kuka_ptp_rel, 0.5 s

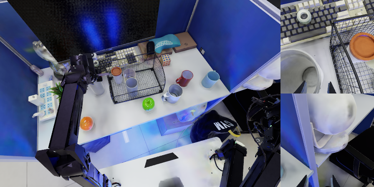R joints -53 24 41 -34 -6 -1, 159 -472 278, 65 -70 -31, -73 -68 1, 24. L joints -6 107 100 -39 3 4, 517 245 202, 65 -13 -75, -18 -98 1, 23. Camera 67 120 773, 44 -11 -89, -24 -97 0

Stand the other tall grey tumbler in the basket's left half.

L: PTP_REL {A1 -0.05, A2 2.06, A3 0.49, A4 1.61, A5 -0.03, A6 -0.03}
L: GRIP(23.4)
